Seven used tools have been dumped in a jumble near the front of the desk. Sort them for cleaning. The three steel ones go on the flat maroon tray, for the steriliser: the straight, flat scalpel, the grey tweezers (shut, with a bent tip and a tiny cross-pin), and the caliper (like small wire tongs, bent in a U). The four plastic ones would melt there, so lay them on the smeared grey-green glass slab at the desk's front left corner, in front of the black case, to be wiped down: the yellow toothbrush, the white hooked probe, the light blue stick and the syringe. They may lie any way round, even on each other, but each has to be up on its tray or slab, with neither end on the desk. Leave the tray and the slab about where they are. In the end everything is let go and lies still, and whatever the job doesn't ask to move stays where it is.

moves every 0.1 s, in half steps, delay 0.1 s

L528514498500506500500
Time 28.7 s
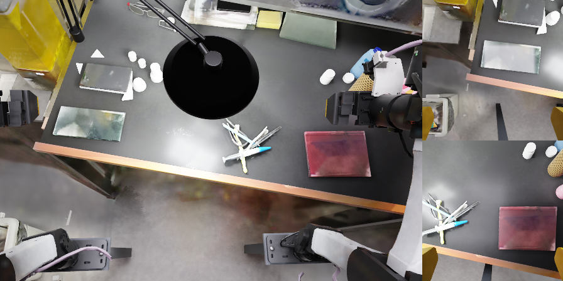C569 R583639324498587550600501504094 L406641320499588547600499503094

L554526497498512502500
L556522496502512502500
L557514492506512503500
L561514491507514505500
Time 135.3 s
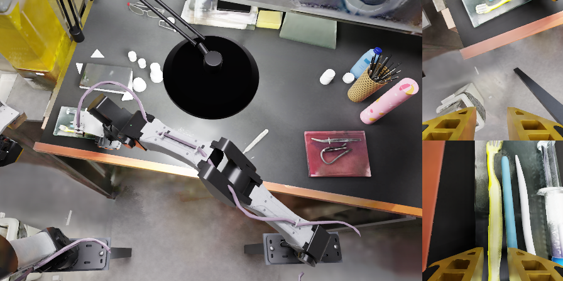C569 R430714334439576521512483598018 L393679310513597522587499452023

R504444499
R502418502503502506500
R504388499508506511500
R508366499510510517500
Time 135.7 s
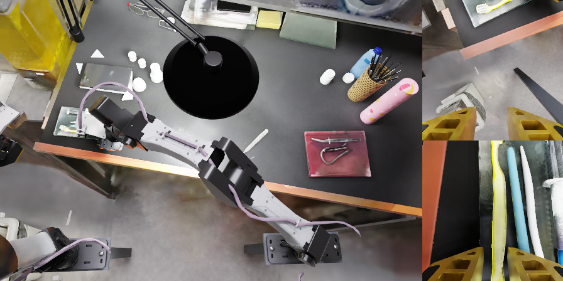C569 R432715333441578519512485598018 L393679310513597522587499452023

R525364488511526521500
R532358485514540526500
R545366478512550527500
R546380469510552525500
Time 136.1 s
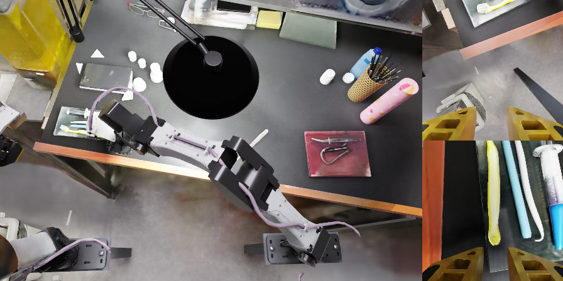C569 R443710329444578528526484595018 L393679310513597522587499452023

R529396476507542523500
R531404479505540523500
R542406482504540526500
R544404480504540526500
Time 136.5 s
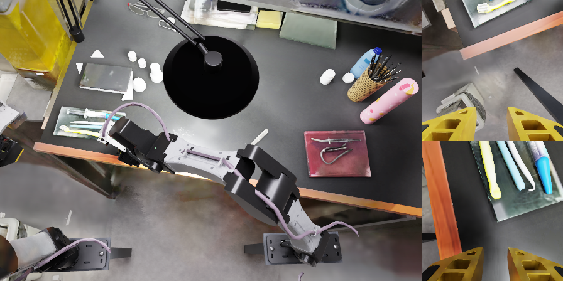C569 R454710323451579537544486589018 L393679310513597522587499452023

R541398478504540530500
R541400476504540530500
R541406476502538530500
R541410478502538530500
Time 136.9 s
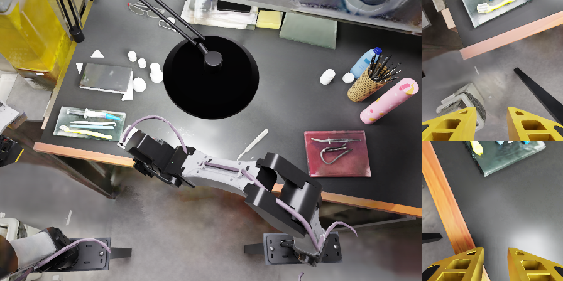C569 R465708318456579543558489581018 L393679310513597522587499452023

R546414480500538530500
R544416480500536530500
R544418482498536531500
R546420482498536531500
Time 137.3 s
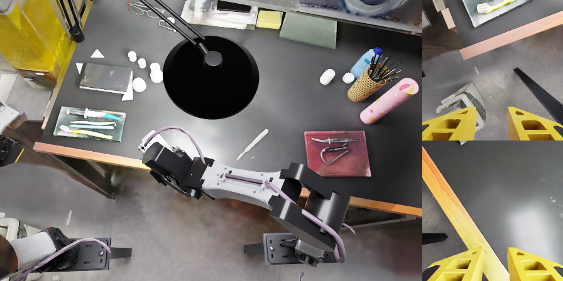C569 R479706312461579547573496568018 L393679310513597522587499452023

R544426482498534529500
R550432481496534527500
R554436482496536527500
R550438485496534527500
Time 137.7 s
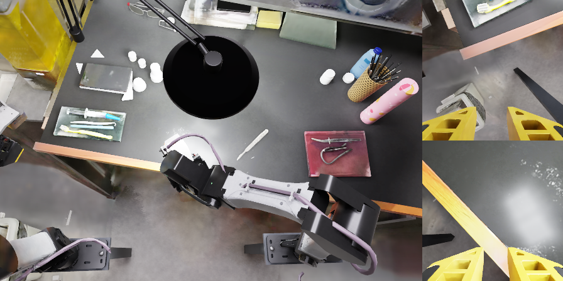C569 R491705307465581547583503556018 L393679310513597522587499452023

R551438489496534527500
R555442492494536527500
R556444496494534527500
R557448500494536527500
